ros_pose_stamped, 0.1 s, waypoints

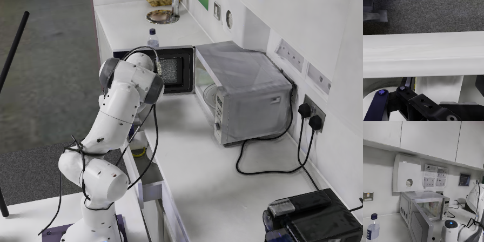R 575 -198 -114, 0 -2 -100, 100 0 0, 87. Camera -1075 4 1201, 77 -21 -60, -26 -96 0
pose: {position: {x: 0.5752, y: -0.1984, z: -0.1142}, orientation: {x: 0.708, y: 0.706, z: -0.009, w: 0.007}}
gripper: {position: 0.0875}

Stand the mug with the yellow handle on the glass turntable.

pose: {position: {x: 0.5764, y: -0.1995, z: -0.1233}, orientation: {x: 0.705, y: 0.709, z: -0.011, w: 0.007}}
gripper: {position: 0.0874}
